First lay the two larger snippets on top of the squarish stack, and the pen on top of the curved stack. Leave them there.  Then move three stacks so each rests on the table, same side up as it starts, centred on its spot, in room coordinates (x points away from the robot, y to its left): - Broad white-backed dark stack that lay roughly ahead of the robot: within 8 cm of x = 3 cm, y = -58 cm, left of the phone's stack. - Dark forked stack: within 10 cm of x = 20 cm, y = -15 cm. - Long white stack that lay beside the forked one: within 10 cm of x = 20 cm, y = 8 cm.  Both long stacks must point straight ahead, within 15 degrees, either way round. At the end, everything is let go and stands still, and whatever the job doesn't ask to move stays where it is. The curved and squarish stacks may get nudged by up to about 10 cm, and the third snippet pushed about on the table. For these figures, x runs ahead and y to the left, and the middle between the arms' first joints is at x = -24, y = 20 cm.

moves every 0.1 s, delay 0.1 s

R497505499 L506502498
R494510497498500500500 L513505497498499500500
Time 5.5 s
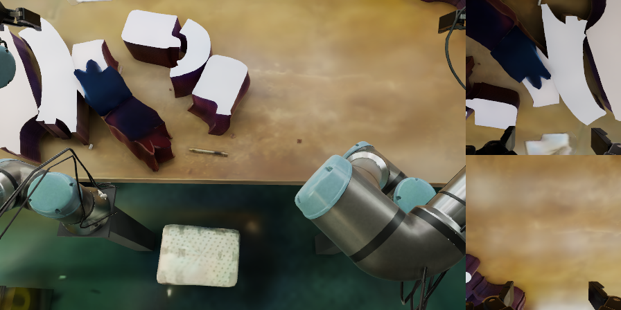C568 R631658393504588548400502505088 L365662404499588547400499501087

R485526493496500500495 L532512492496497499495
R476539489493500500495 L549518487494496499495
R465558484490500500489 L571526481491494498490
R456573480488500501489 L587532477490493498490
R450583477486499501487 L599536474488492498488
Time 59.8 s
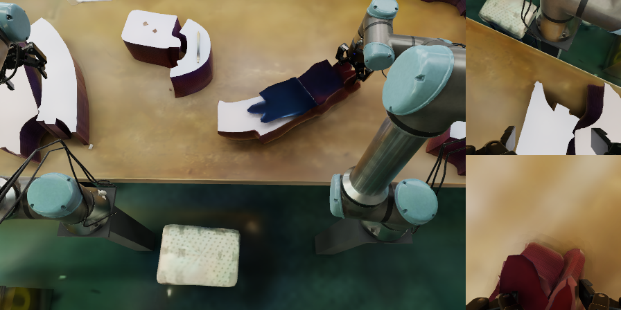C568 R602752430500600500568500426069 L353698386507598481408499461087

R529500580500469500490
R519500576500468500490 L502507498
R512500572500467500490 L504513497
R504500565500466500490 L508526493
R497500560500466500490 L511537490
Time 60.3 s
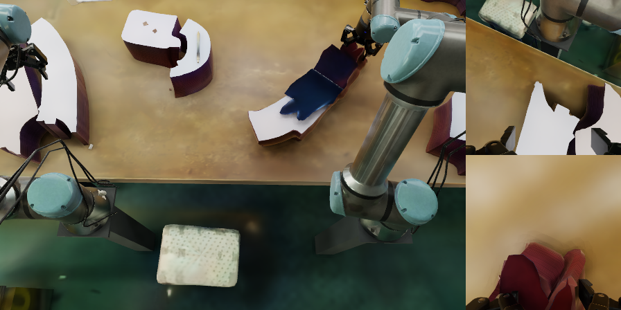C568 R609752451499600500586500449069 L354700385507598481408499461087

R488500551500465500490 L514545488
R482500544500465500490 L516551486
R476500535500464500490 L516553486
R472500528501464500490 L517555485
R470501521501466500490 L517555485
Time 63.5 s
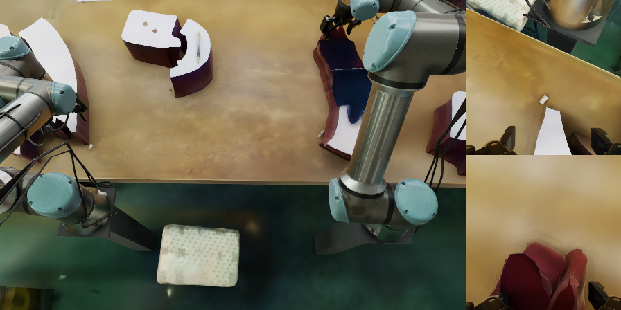C568 R594753471500600499597501524088 L365742374507598481408499461087

R500444502 L502521495
R502425501 L501514497
R504413499 L501509498
R509416495501502500500 L501505498499500500460
R514423492501505500500 L500503499499500500460
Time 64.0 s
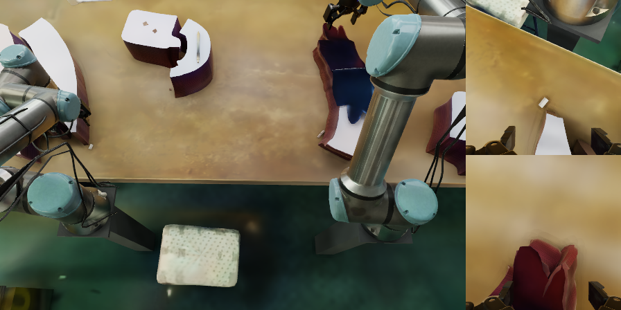C568 R594737471500600499597501524088 L365748373507598481408499461087

R525432484501514500500 L500502499500500500460
R535439477501522500500
R547445468501530500500 L500501500500500500460
R556449462501535500500 L500500500500500500460
R562453457500538500500 L500500500500500500460
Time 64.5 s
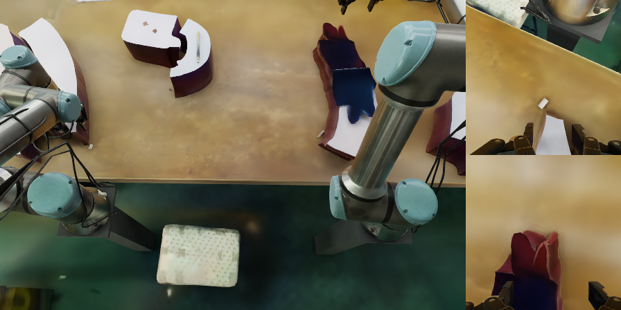C568 R602717465499600500600501509088 L365749373507598481408499461048

R566454454500539500500 L500500500500500500460
R565457454500538500500 L500500500500500500460
R564459455500537500500 L500500500500500500470
R556464460500533500500 L500500499500500500474
R550468465500529500500 L500500499500500500475
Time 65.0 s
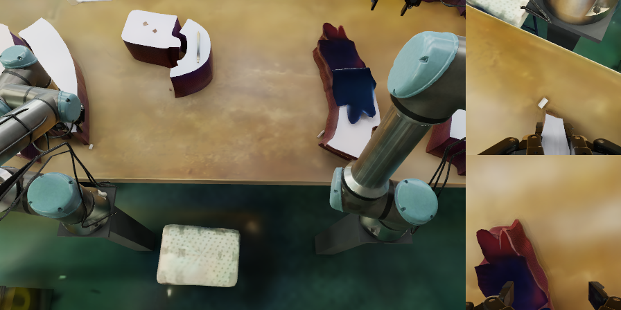C568 R621704451499600500595501470088 L365749373507598481408499461026

R538475473500523499500 L500500500500500500475
R529481480500517499500
R519487487501511499500
R512492492501507500500
R507495495501504500500
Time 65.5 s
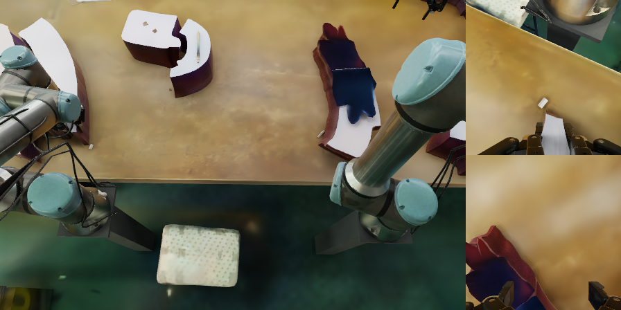C568 R631697443500600500586500449088 L365749373507598481408499461026

R504497497
R502498499
R501498499
R501498500
hold
hold
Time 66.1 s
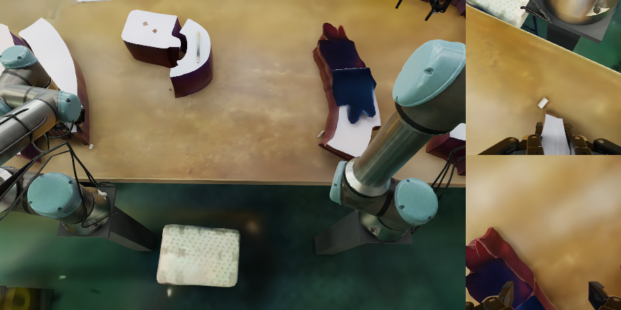C568 R632696442500600500585501447088 L365749373507598481408499461026

L504497500
L507494501500499500490
L517493502500497500490
L527491504500494499490
L542492506500491499490
L554494506500489499490
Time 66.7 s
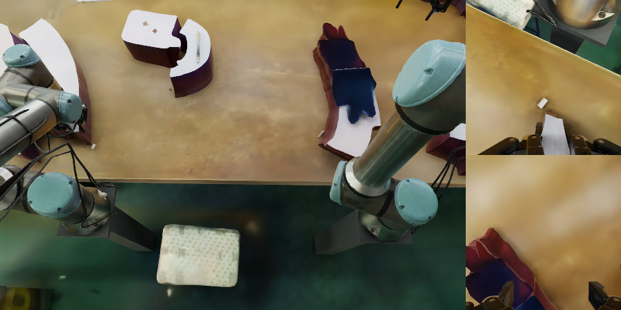C568 R632696442500600501585501447088 L370747373508598481409499458026

L569496503501486500490
L581497500501485500490
L590498491501485500490
L596498484500485500490
L597498473500487499490
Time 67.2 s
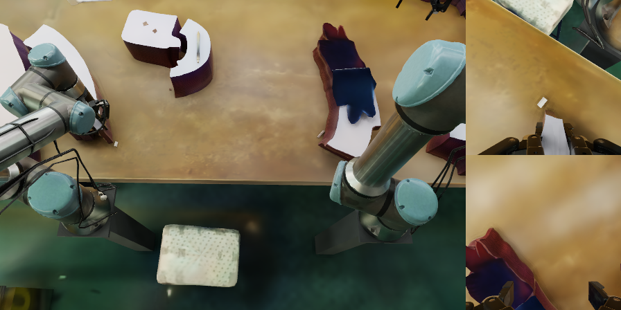C568 R632696442500600501585501447088 L389746373510598482416499446026

L597498464500489499490
L593498453500491499490
L589498445500494499490
L585498437500496499490
L581497432
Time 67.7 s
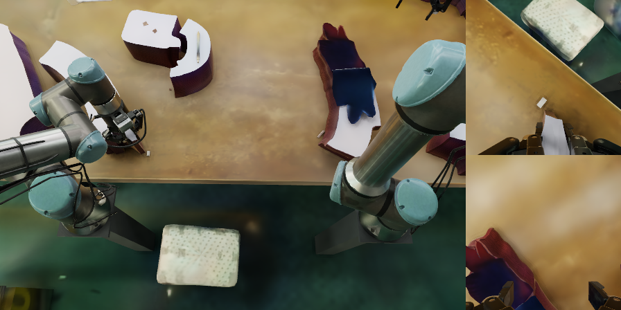C568 R632696442500600501585501447088 L417746361512598483422499437026

L578497428
L576497427
L577497428
L579497429501499499490
L584498436500497499490
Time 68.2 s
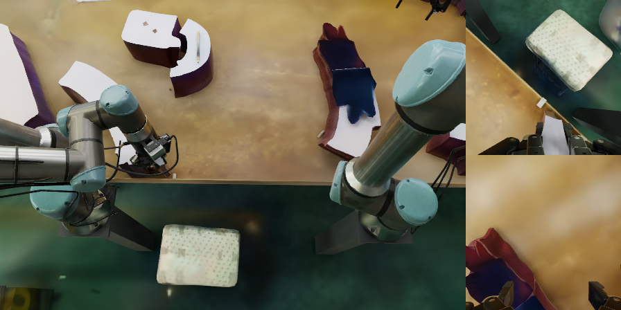C568 R632696442500600500585501447088 L440746339512598483423499436025

L590497443500495499490
L595497454500492499490
L600497464500490499490
L603498478500488499490
L606498488500486499490
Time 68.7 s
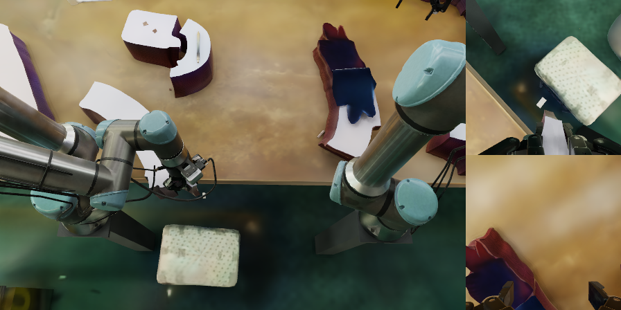C568 R632696442500600500585501447088 L469745322513598485428499431025

L606498500500484499490
L606498509500483499490
L605498519500482498490
L604498527500482498490
L602498535500482498490
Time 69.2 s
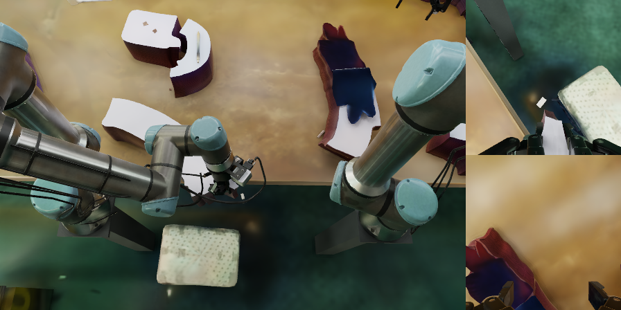C568 R632696442500600500585501447088 L500745322515598487441499420025

L600498541500481499490
L596498547500481499490
L594498552500480499490
L589498558500480499490
L586498563500480499490
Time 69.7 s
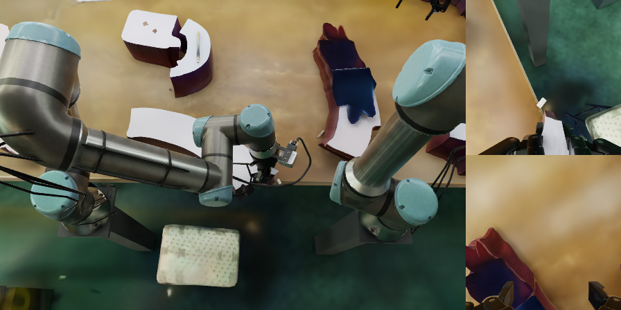C568 R632696442500600500585501447088 L526745333518598490456499410025

L580498570500479499490
L576497575500479499490
L568497582500478499490
L562497587500478499490
L553497592501477499490
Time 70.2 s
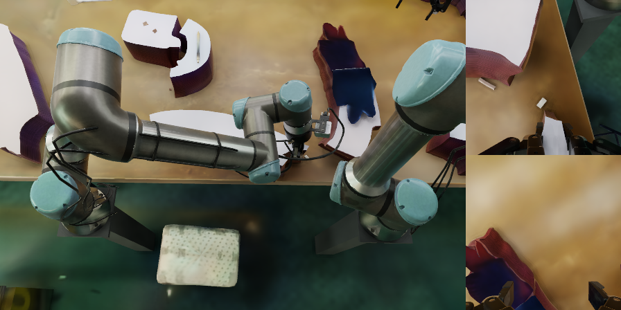C568 R632696442500600500585501447088 L553745355519598495478499402025

L546497596501477500490
L536497600501476500490
L529497602500476499490
L519497604500476499490
L512497606500476499490
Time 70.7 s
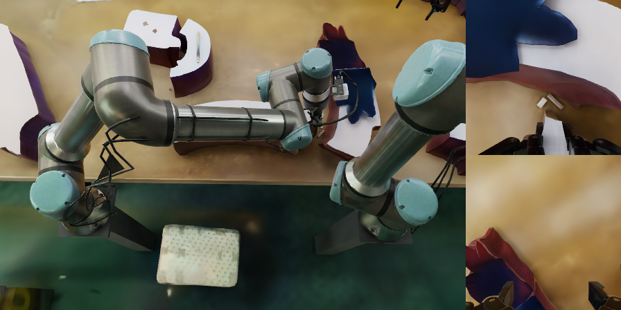C568 R632696442500600500585501447088 L565745381520598499500499400025

L502496606500476499490
L495496606501475499490
L485496605501475499490
L478496604501475499490
L469497601501475499490
